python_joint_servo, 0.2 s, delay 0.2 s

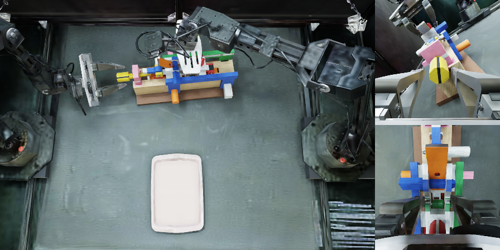R joints -29 25 -15 7 71 -36, 218 -17 133, -3 16 -99, 99 11 -1, 40. L joints 63 32 62 56 -92 38, 200 166 88, 12 -99 0, -82 -10 -57, 40. Camera -180 -17 993, 25 -1 -97, 1 -100 1
right.servo_j([-0.506, 0.443, -0.254, 0.126, 1.239, -0.630])
right.gripper.move(0.040)
left.servo_j([1.096, 0.552, 1.085, 0.970, -1.609, 0.656])
left.gripper.move(0.040)

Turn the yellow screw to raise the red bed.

right.gripper.move(0.000)
left.servo_j([1.104, 0.537, 1.084, 0.991, -1.602, -0.099])
left.gripper.move(0.041)
